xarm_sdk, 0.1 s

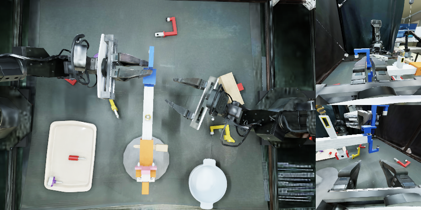R 76 -75 118, 38 91 -18, 92 -39 1, 57. L 116 -3 224, -5 -98 21, -100 5 1, 9. Camera -3 -2 699, 7 -5 -100, 0 -100 5
right.set_servo_cartesian([75.5, -74.9, 117.9, 177.2, -79.5, 69.9])
right.set_gripper_position(707)
left.set_servo_cartesian([115.7, -3.1, 223.9, 2.6, -78.0, 84.4])
left.set_gripper_position(114)

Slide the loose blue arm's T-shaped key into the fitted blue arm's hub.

right.set_servo_cartesian([75.4, -74.9, 117.9, 177.2, -79.5, 70.0])
right.set_gripper_position(713)
left.set_servo_cartesian([111.3, -4.2, 231.0, 2.6, -77.1, 83.7])
left.set_gripper_position(0)
